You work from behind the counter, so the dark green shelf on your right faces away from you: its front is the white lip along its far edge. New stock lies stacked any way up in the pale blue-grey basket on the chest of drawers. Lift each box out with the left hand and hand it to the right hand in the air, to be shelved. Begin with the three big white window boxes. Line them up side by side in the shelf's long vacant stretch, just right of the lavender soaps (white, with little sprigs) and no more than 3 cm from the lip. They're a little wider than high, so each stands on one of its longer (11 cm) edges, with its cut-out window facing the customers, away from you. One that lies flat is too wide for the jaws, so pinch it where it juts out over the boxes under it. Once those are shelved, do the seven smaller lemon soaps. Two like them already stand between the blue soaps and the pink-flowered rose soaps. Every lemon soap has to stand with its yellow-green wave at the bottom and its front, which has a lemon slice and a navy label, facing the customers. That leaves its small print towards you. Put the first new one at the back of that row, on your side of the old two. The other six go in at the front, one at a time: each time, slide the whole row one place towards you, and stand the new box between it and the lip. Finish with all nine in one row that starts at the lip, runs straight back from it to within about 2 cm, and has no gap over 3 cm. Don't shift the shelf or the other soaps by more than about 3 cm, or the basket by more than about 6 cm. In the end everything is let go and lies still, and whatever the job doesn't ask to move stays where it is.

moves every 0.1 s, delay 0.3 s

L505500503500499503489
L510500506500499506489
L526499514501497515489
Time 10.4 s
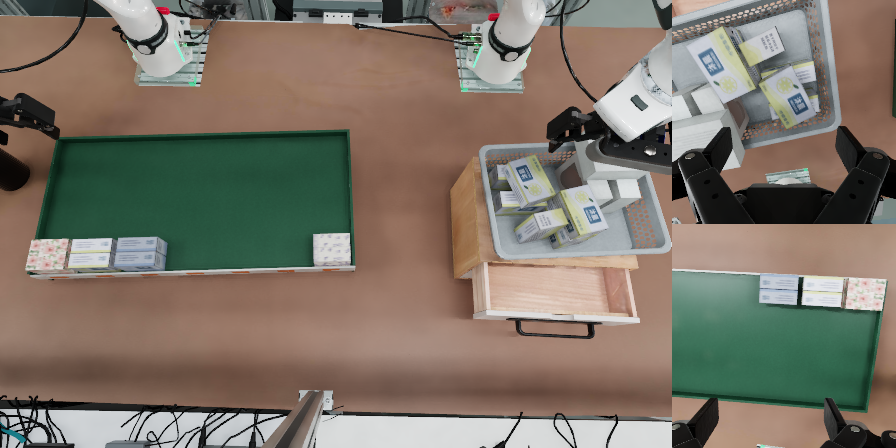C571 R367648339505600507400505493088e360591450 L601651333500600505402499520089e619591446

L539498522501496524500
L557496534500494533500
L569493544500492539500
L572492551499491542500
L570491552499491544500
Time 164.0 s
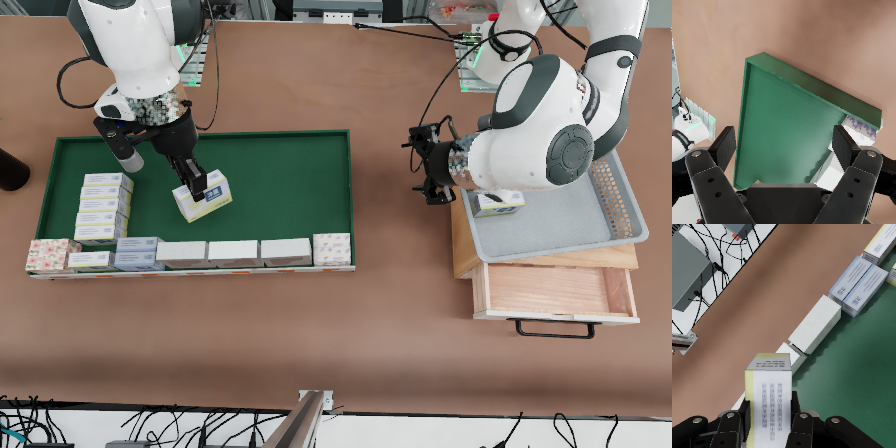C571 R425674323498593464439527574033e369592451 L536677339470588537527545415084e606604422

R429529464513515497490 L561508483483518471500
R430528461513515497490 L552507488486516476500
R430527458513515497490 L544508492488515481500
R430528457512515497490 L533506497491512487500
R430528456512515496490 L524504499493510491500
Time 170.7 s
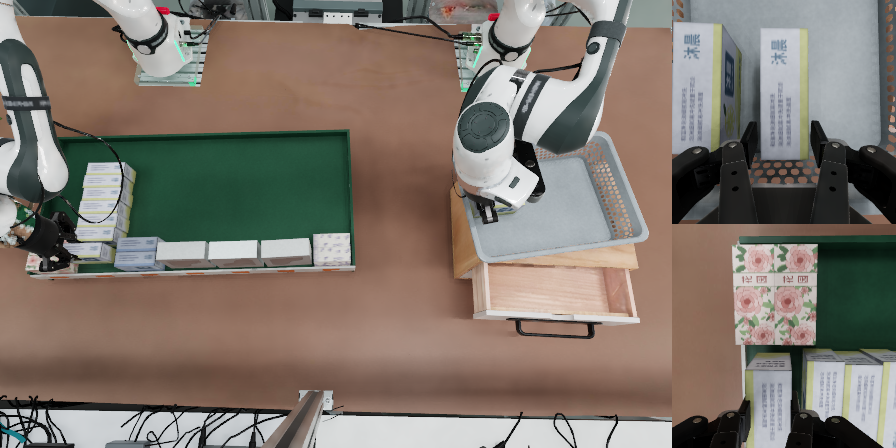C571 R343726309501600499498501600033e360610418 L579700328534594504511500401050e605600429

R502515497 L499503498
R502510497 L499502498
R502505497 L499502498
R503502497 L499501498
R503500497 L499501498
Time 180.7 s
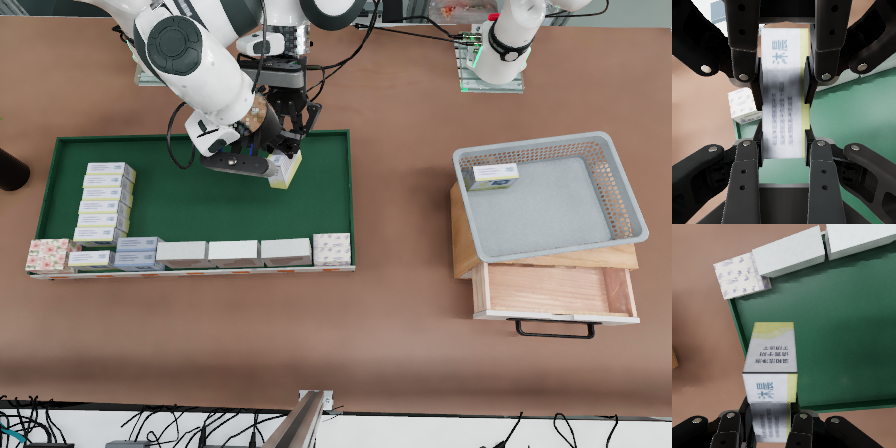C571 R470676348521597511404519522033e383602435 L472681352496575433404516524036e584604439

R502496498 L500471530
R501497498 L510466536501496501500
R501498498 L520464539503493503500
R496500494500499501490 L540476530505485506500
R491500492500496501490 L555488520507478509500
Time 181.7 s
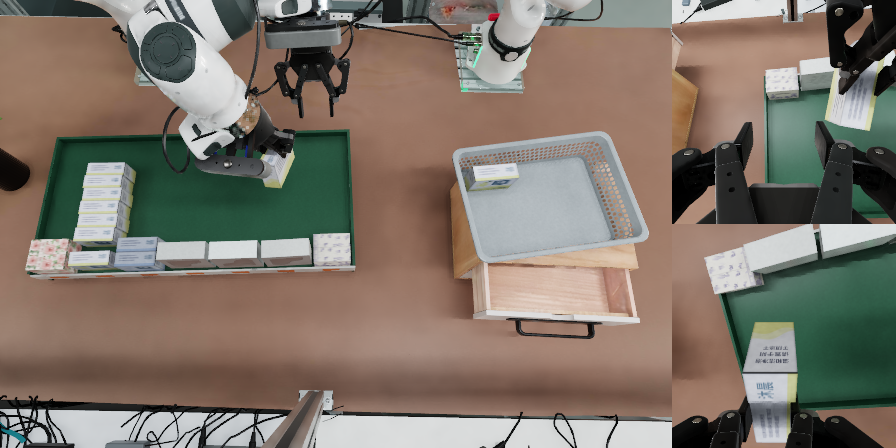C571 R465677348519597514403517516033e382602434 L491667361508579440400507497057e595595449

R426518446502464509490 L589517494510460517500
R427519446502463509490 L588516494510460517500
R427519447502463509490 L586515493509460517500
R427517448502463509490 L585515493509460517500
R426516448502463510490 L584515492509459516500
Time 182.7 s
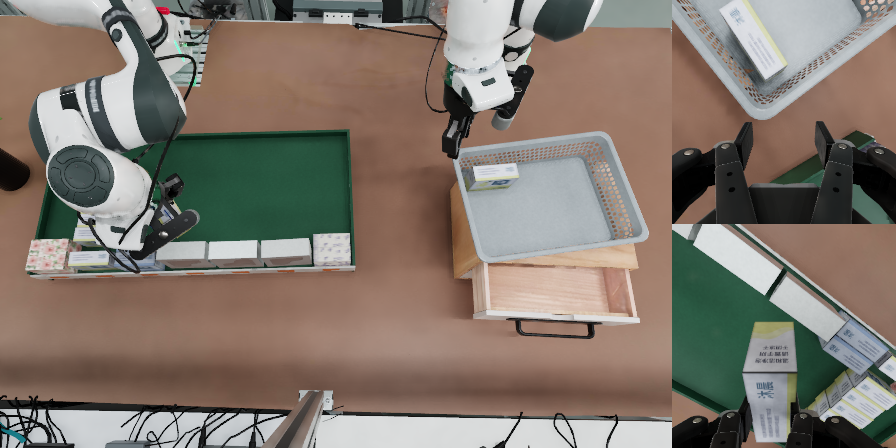C571 R404686322482595524423502436033e378616415 L563677350515597484457492410057e617589461

R423515448502462509490 L546509494506474509500
R424518451502463509490 L528507496504481506500
R425520455502464510490 L516505496503487504500
R434527461502467509490 L503504497501492502500
R443532467502471509490 L496503497500496501500
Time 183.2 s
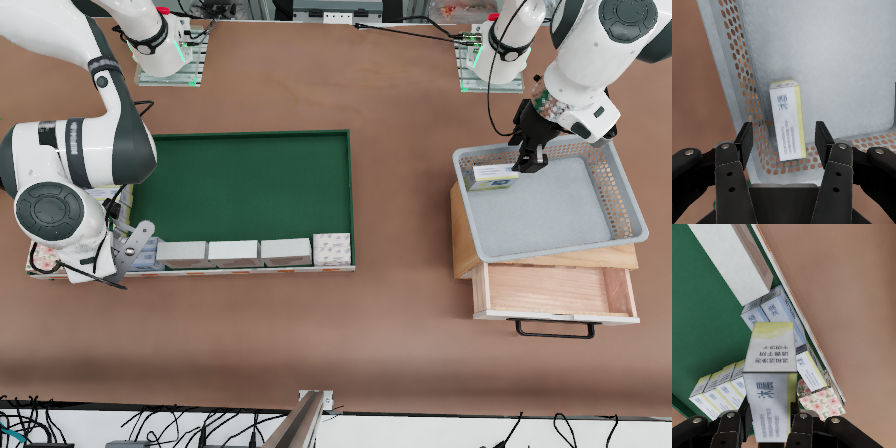C571 R374691306464592516460500409033e374620410 L591681347503600498499498400057e621589462

R458540476502476507490 L494503497
R470546481501481507490 L493503497
R484551487500486505490 L494503497
R493554489500490504490 L494503497
R499549491500493504490 L494503497
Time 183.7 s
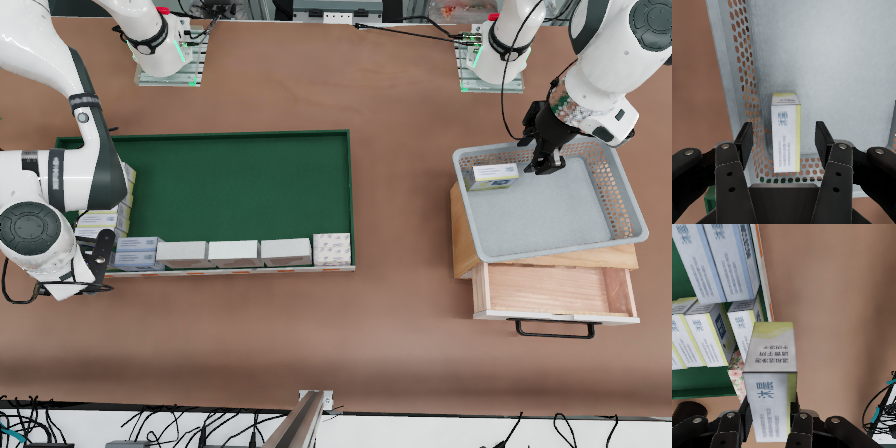C571 R349702295454589504493501400033e368620409 L595682347500600500507500400057e622589461

R500543491499495504490 L495503497
R500530490498496503490 L497503496
R500521489497497503490 L499503496
R500510489497498503490 L501502496
R500504490497498503490 L501502496
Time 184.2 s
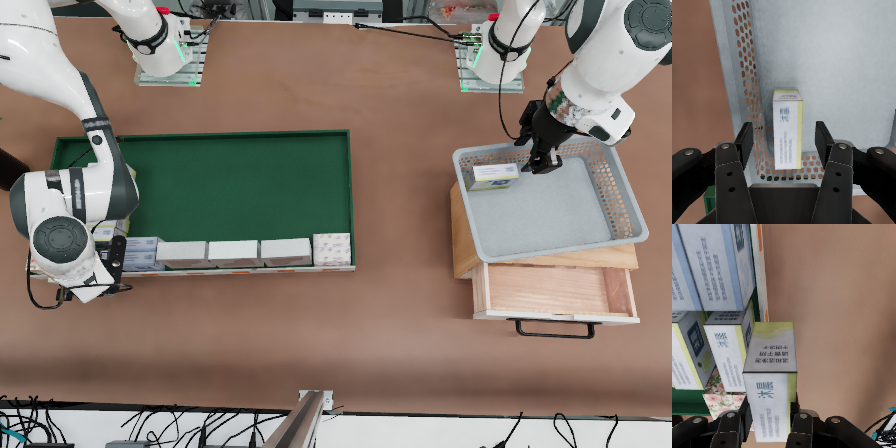C571 R346720294452588503501503400033e367623407 L594682347500600500508500400057e622589461

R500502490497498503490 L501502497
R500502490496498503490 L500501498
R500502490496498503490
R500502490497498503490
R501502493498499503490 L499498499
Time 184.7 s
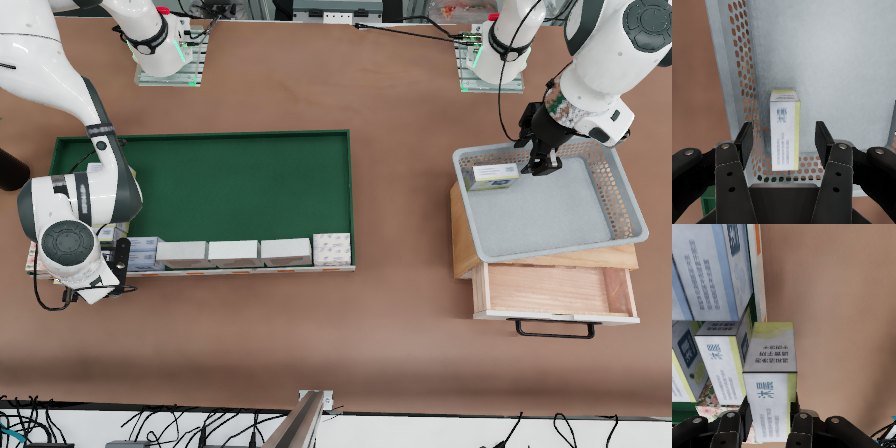C571 R346724294452588502501504400033e367624406 L594683346500600500508500400057e622589461

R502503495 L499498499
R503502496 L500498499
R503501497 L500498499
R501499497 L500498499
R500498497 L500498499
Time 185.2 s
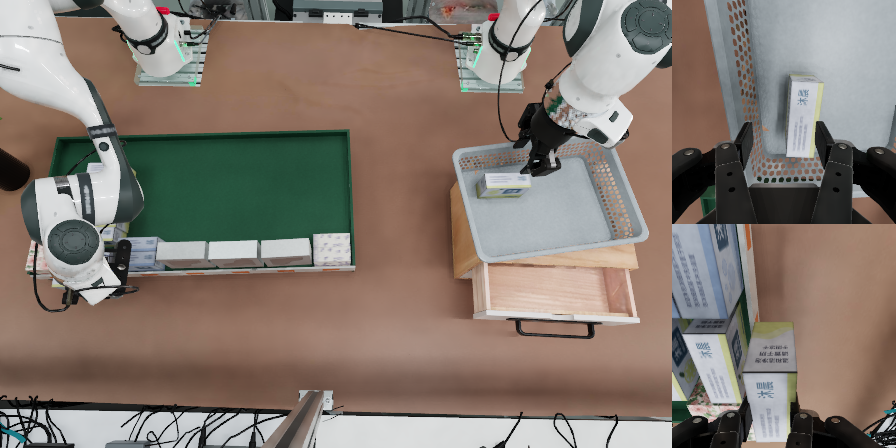C571 R346724292450587500503501400033e367625406 L594683346500600500508500400057e621589461

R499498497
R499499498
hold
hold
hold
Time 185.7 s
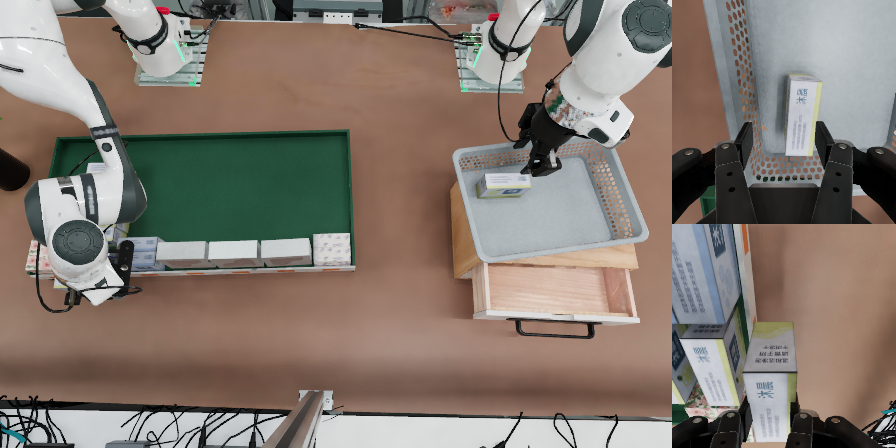C571 R347724292450586499503500400033e368625405 L594682346500600499508499400057e621589461

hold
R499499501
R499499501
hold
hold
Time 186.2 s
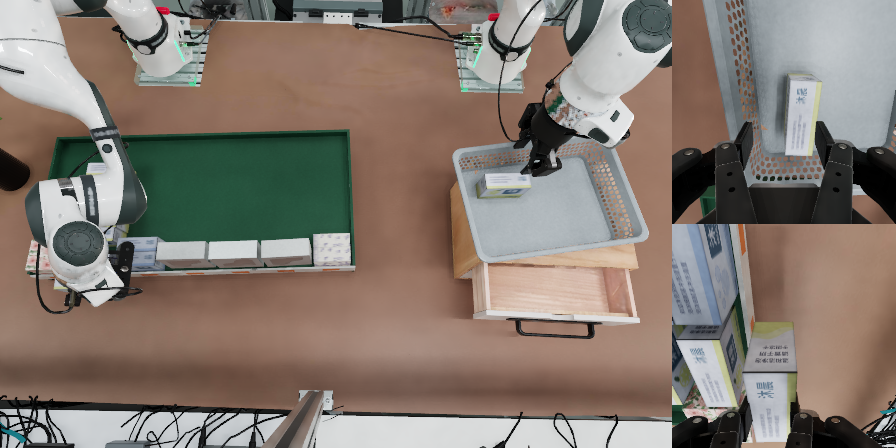C571 R347724291450586499503500400033e368626405 L594682346500600499508499400057e621589461

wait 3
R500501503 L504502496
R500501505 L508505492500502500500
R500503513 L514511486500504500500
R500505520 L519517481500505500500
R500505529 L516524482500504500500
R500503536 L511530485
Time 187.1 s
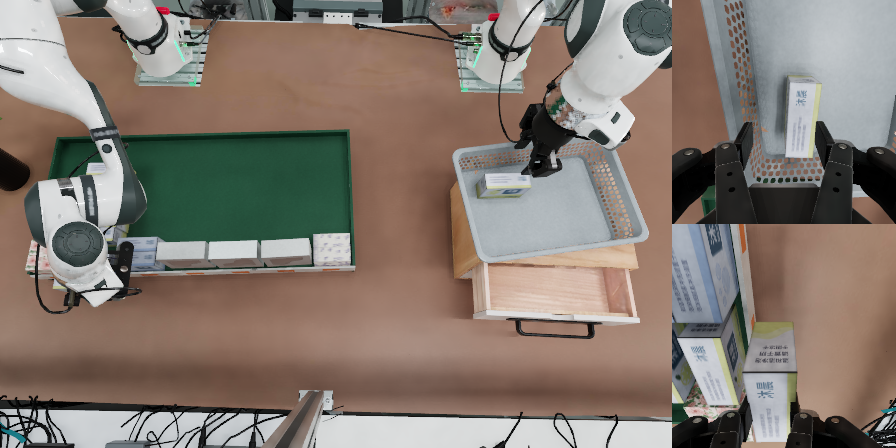C571 R346724292449586499503501400033e368625405 L595683346500600500506500400057e621589460

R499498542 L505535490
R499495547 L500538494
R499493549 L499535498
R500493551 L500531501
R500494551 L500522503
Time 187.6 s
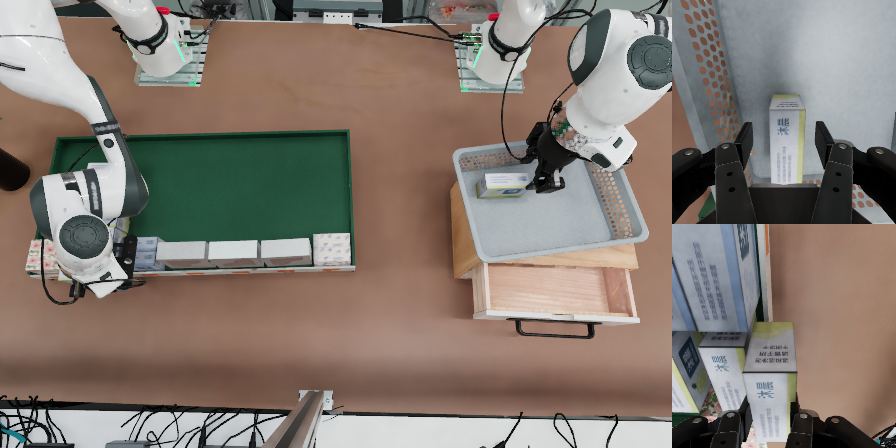C571 R346727298449586501502502400033e367622408 L600692341501600502502502400057e620590453

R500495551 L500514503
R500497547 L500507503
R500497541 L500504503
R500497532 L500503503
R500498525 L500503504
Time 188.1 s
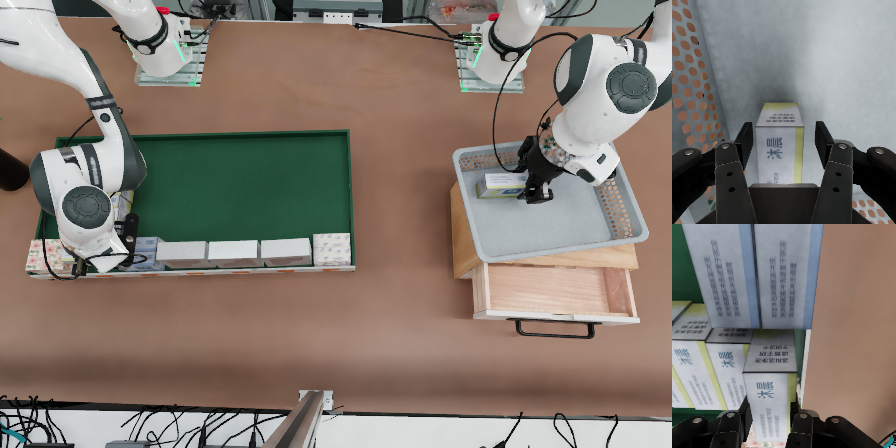C571 R346726309450586500503501400033e366613415 L599701340501600503502503400057e619591449

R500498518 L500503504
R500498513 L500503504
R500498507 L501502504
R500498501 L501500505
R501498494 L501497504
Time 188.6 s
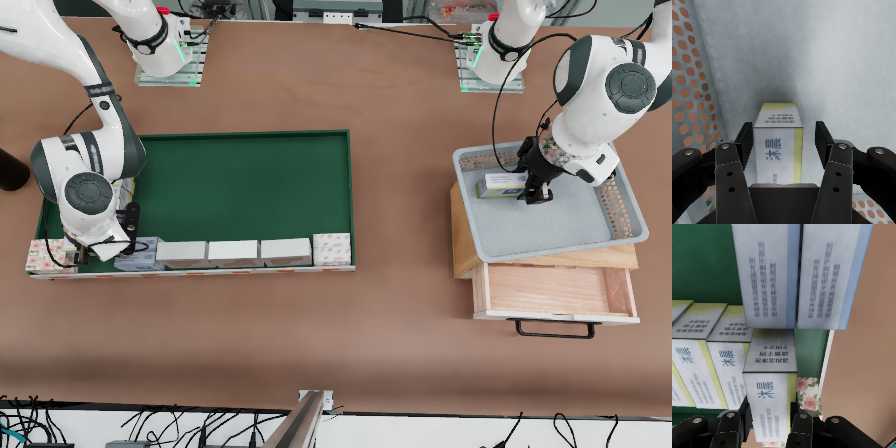C571 R346726314450586500503502400033e366609419 L599701339501600502502502400057e619591449

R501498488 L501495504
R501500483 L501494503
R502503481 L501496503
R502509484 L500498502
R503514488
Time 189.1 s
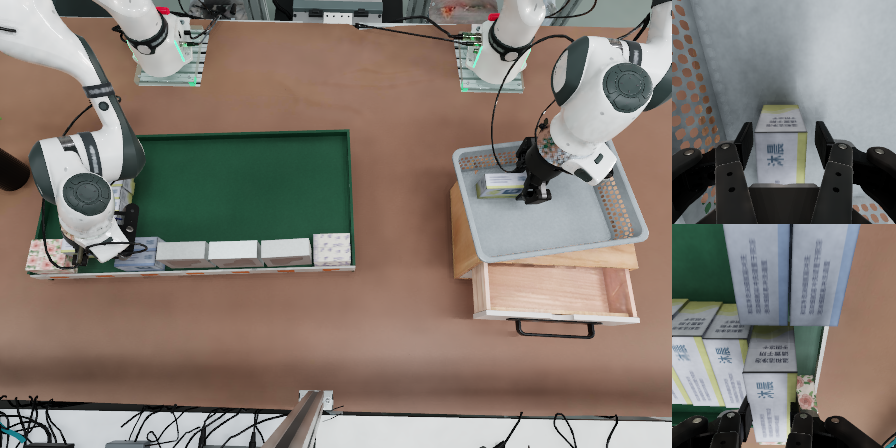C571 R346725312450586499503501400033e366610418 L599702340501600501502501400057e619591449

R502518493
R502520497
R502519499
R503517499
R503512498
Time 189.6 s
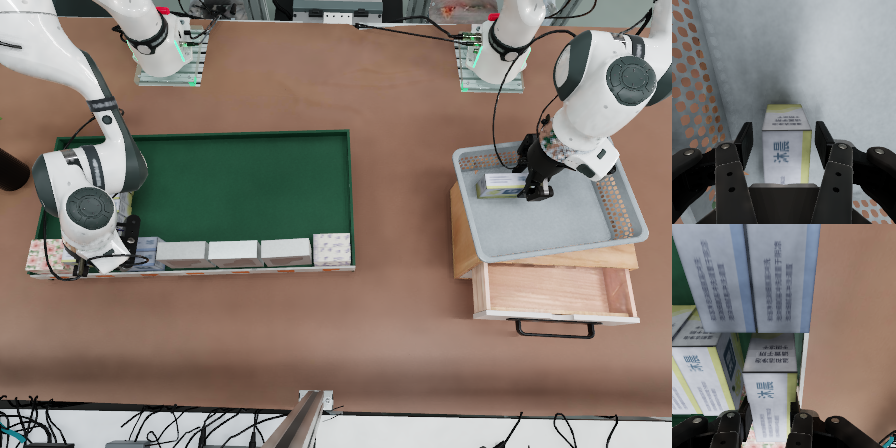C571 R345728308449586499502500400033e367614414 L600701341500600500502500400057e619590451

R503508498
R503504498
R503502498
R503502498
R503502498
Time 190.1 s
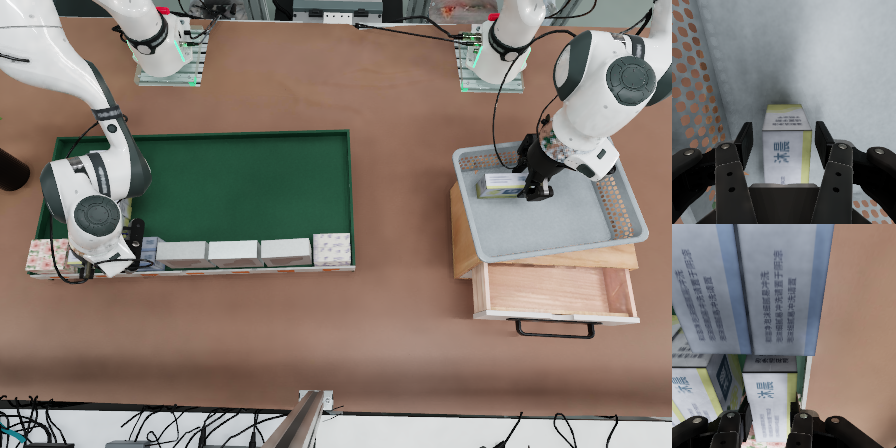C571 R345733308449586501503502400033e367617412 L600701341500600500502500400057e619590451

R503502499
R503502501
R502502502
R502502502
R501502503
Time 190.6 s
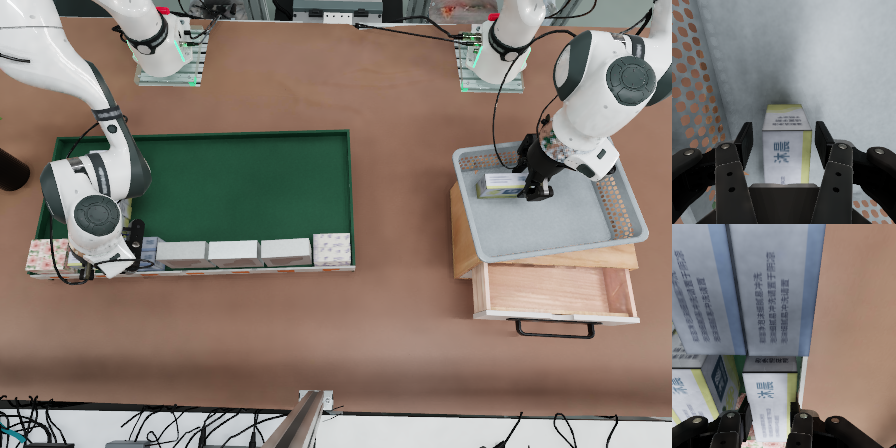C571 R346733307449586499503501400033e367617412 L600701341500600500502500400057e619590451

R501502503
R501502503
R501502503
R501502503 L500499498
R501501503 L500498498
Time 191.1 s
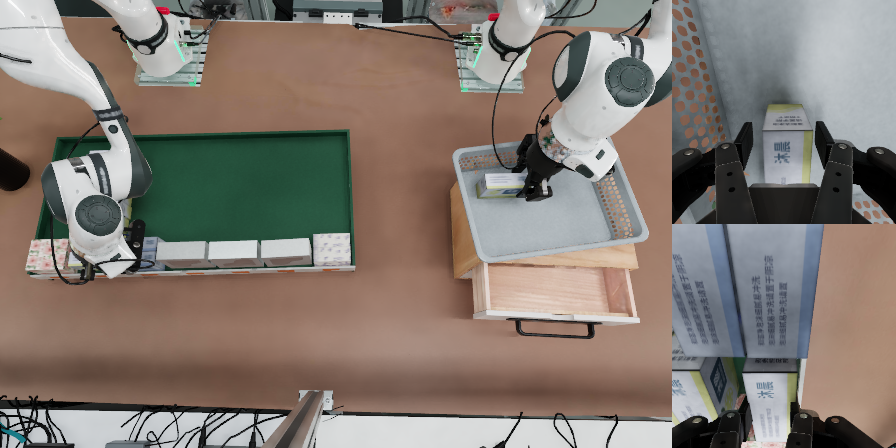C571 R346733307449586499503501400033e367617412 L599702341500600500502500400057e619590451

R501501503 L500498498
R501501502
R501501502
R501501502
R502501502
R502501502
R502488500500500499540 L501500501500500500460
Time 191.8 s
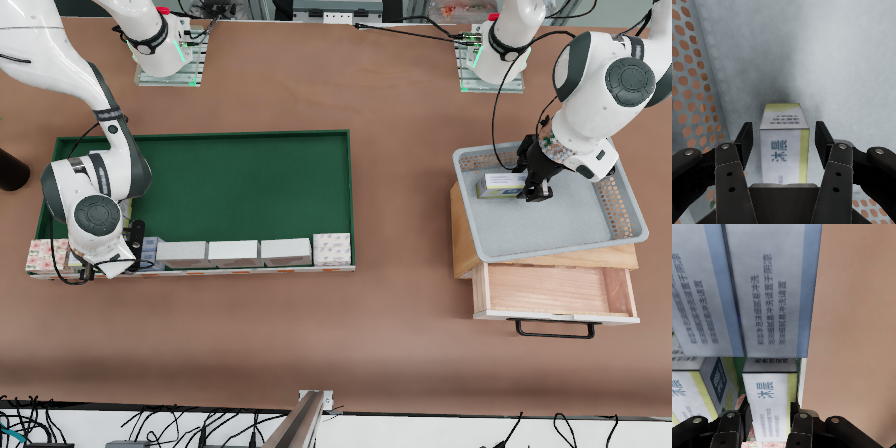C571 R346733307449586499503501400033e367617412 L599702340500600500502500400057e619590451

R502476498500500499540 L501499501500500500460
R506458497499503499540 L501499501500500500460
R509442496498505499539 L501499501500500500460
R519434500495513499525 L500499500500500500467
R528433503493520499512 L500499500500500500467
R541439509490530499500 L500493500500500500467
